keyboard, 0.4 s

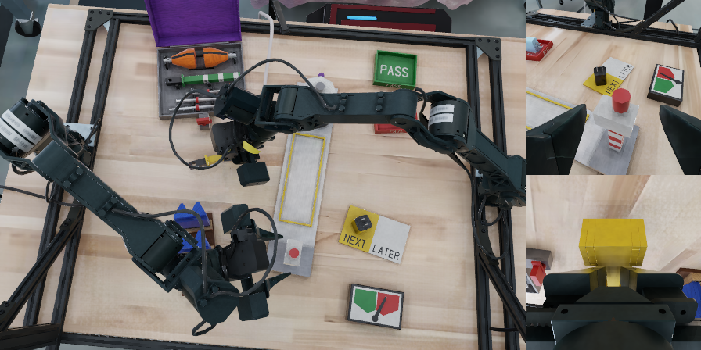R -70 916 294, -53 84 -14, 26 1 -96, 14. L 33 796 68, 85 50 17, 20 0 -98, 61. Camera 964, 0 97 26, 100 0 0

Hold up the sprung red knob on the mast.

R> x14 L> x17
